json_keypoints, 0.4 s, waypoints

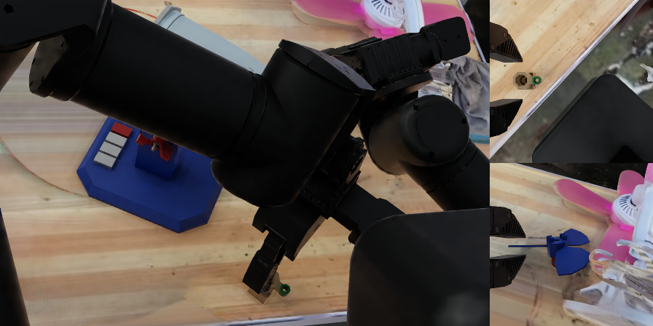R 583 -184 70, 55 -2 -83, -80 -28 -53, 23. L 293 -49 86, -4 -7 -100, -68 73 -2, 49. Camera 4 201 850, 48 -26 -84, -16 -96 21
{"right": {"points": [516.6, -182.2, 169.9, 600.2, -178.2, 81.4, 566.0, -190.1, 58.8]}, "left": {"points": [297.9, -41.1, 206.0, 269.3, -24.0, 85.7, 316.1, -74.5, 87.1]}}

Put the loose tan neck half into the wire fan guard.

{"right": {"points": [530.4, -179.9, 148.2, 614.6, -177.5, 60.2, 581.1, -189.1, 37.8]}, "left": {"points": [297.0, -43.7, 181.6, 268.5, -27.1, 61.3, 314.9, -77.0, 62.7]}}
